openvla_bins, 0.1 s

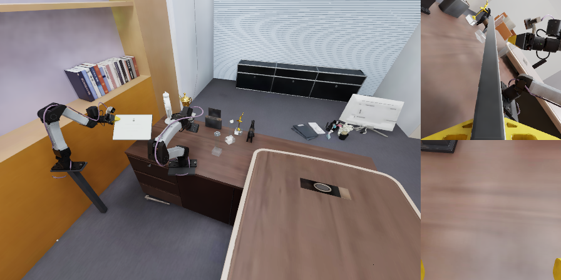R -149 -92 1249, 9 10 99, 96 25 -11, 84. L -709 -161 1326, 100 0 4, 4 -22 -97, 10. Camera 908, -1 -77 -64

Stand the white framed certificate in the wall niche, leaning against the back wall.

135 130 124 133 136 130 225 124 124 122 140 122 125 0
